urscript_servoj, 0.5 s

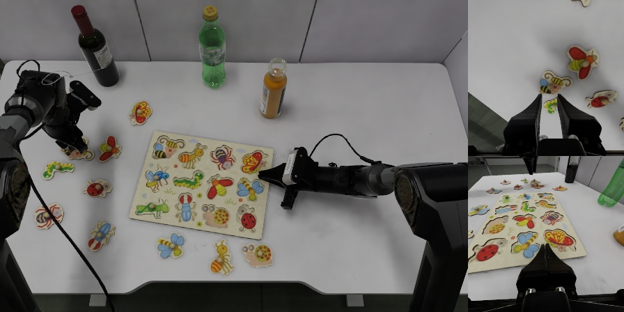R joints 8 130 -53 -78 -54 20, 360 -77 17, 23 85 -46, 96 -26 0, 0. L joints 2 122 -89 11 58 40, 422 376 54, 3 18 -98, -65 -74 -15, 27. Camera 9 -3 847, 44 0 -90, 1 -100 1
servoj([0.1358, 2.2619, -0.9194, -1.3592, -0.9496, 0.3503]) # right
rq_move(255) # right
servoj([0.0434, 2.1213, -1.5501, 0.1976, 1.0197, 0.7006]) # left
rq_move(185) # left

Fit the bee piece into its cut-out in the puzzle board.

servoj([0.1316, 2.2673, -0.9137, -1.3612, -0.9259, 0.3492]) # right
servoj([0.1874, 2.1145, -1.5584, -0.1273, 1.0098, 1.1041]) # left
rq_move(183) # left
